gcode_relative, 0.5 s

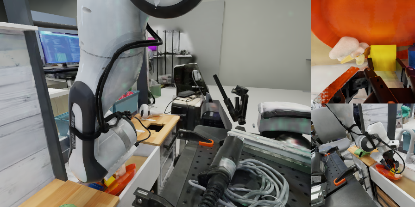R 629 -81 58, 18 -30 -94, 17 95 -27, 38. Camera 213 352 518, 41 -87 -29, -90 -43 0

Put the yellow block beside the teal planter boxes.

G91 G1 X-5.9 Y5.2 Z26.6 A0.0 B0.0 C0.0 S0.1
